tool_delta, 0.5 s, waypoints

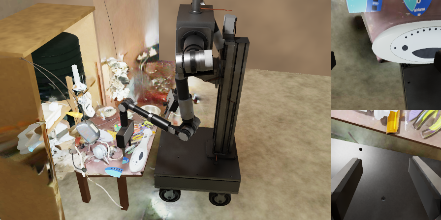R 3 1150 1628, -39 92 -5, -13 0 99, 37. L -221 1152 1282, 0 100 0, 26 0 97, 82. Base. Camera 1319, 0 56 83, 100 0 0

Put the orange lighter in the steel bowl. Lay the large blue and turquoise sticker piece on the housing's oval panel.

R500500500500500500501 L500500500500500500500 B525499500
